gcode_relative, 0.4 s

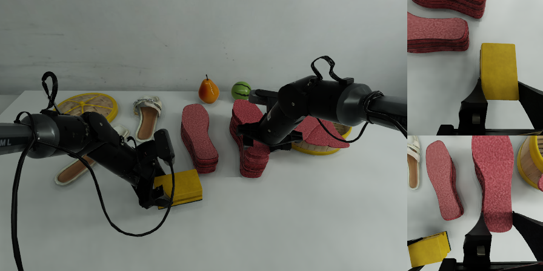R 432 -122 96, 39 10 -91, -3 -99 -13, 58. L 330 103 57, 11 -48 -87, -97 -26 2, 61. Camera 9 24 512, 74 -2 -67, -1 -100 1

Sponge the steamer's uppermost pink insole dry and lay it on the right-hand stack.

T1 G91 G1 X0.5 Y0.2 Z2.5 A-0.2 B0.4 C0.3 S70.6
T2 G91 G1 X0.0 Y0.0 Z0.0 A0.0 B0.0 C0.0 S49.1
